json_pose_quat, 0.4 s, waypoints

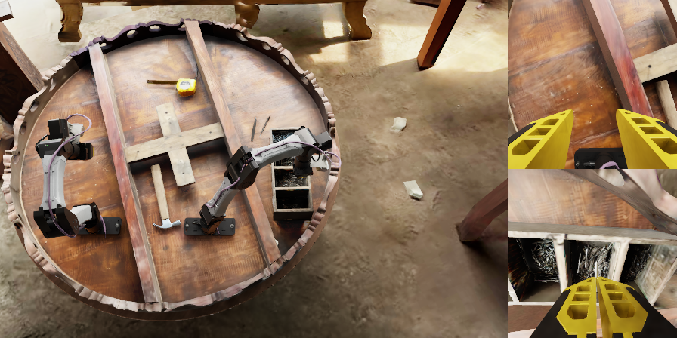R 175 -576 141, -3 0 -100, -99 -14 3, 1. L 224 249 221, 45 0 -89, -1 -100 0, 49. Camera -576 -398 1670, 45 0 -89, 0 -100 0
{"right": {"position": [0.175, -0.576, 0.141], "rotation": [0.010, 0.754, -0.657, -0.008], "gripper": 0.001}, "left": {"position": [0.224, 0.249, 0.221], "rotation": [0.000, 0.973, -0.004, 0.232], "gripper": 0.049}}

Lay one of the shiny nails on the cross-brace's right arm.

{"right": {"position": [0.175, -0.574, 0.146], "rotation": [0.010, 0.757, -0.653, -0.015], "gripper": 0.000}, "left": {"position": [0.224, 0.250, 0.221], "rotation": [0.000, 0.973, -0.005, 0.231], "gripper": 0.050}}
